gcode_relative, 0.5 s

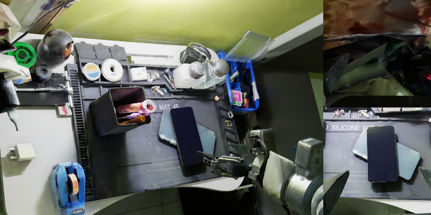R 234 -336 95, 49 5 -87, 11 -99 0, 101. L 420 570 173, 50 -28 -82, -48 -88 1, 101. Camera 149 209 697, 23 -56 -80, -15 -83 54

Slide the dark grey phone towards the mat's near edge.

T1 G91 G1 X32.5 Y2.3 Z-43.0 A0.1 B-0.1 C0.3 S89.7
